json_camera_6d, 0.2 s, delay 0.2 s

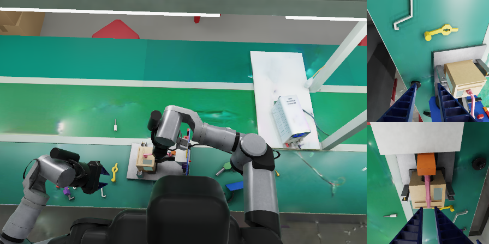R -112 121 1074, -18 40 90, -7 91 -41, 20. L -317 235 1059, 28 30 91, 12 -95 27, 34. Camera 1227, 1 -41 -91
{"right": {"position": [-0.112, 0.121, 1.074], "rotation": [0.981, 0.142, 0.135, -0.074, 0.907, -0.414], "gripper": 0.020}, "left": {"position": [-0.317, 0.235, 1.059], "rotation": [-0.953, -0.034, 0.300, 0.120, -0.954, 0.274], "gripper": 0.034}}

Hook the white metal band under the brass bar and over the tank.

{"right": {"position": [-0.113, 0.120, 1.072], "rotation": [0.980, 0.144, 0.138, -0.075, 0.907, -0.415], "gripper": 0.021}, "left": {"position": [-0.359, 0.251, 1.096], "rotation": [-0.972, -0.137, 0.188, 0.195, -0.921, 0.336], "gripper": 0.033}}
